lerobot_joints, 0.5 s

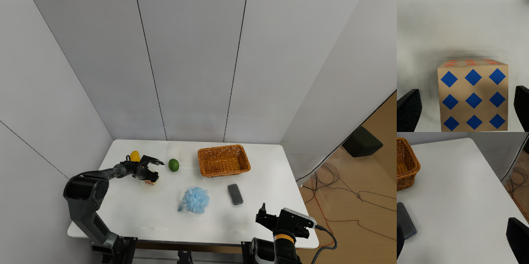R joints -8 0 -27 -9 60 5, 110 -346 253, 83 -30 -48, -30 -95 7, 100. L joints -7 102 -47 -3 22 6, 345 248 53, 31 -7 -95, -23 -97 0, 86. Camera -114 -50 915, 69 2 -73, 3 -100 0
{"right_j1.pos": -7.9, "right_j2.pos": -0.2, "right_j3.pos": -26.8, "right_j4.pos": -9.1, "right_j5.pos": 60.1, "right_j6.pos": 5.3, "right_grip.pos": 100, "left_j1.pos": -6.9, "left_j2.pos": 101.8, "left_j3.pos": -47.4, "left_j4.pos": -2.8, "left_j5.pos": 21.7, "left_j6.pos": 6.1, "left_grip.pos": 86}

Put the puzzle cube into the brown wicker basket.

{"right_j1.pos": -7.9, "right_j2.pos": -0.2, "right_j3.pos": -26.8, "right_j4.pos": -9.1, "right_j5.pos": 60.1, "right_j6.pos": 5.3, "right_grip.pos": 100, "left_j1.pos": -7.2, "left_j2.pos": 104.5, "left_j3.pos": -47.2, "left_j4.pos": -2.9, "left_j5.pos": 18.9, "left_j6.pos": 5.9, "left_grip.pos": 30}
